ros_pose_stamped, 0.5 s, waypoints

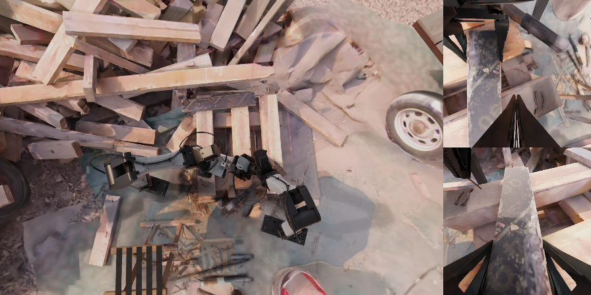R 218 -38 14, -2 77 -63, 100 1 -1, 75. L 153 50 75, -7 -47 -88, -100 2 7, 3. Camera 50 -18 1168, 20 6 -98, 31 -95 0
right_pose: {position: {x: 0.2181, y: -0.0378, z: 0.0135}, orientation: {x: -0.636, y: -0.642, z: -0.298, w: 0.307}}
right_gripper: {position: 0.0748}
left_pose: {position: {x: 0.1525, y: 0.0500, z: 0.0753}, orientation: {x: 0.684, y: -0.687, z: 0.145, w: 0.197}}
left_gripper: {position: 0.0034}

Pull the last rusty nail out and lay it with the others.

right_pose: {position: {x: 0.2157, y: -0.0556, z: -0.0103}, orientation: {x: -0.677, y: -0.629, z: -0.262, w: 0.278}}
right_gripper: {position: 0.0343}
left_pose: {position: {x: 0.1267, y: 0.0778, z: 0.0617}, orientation: {x: 0.701, y: -0.711, z: 0.039, w: 0.042}}
left_gripper: {position: 0.0000}
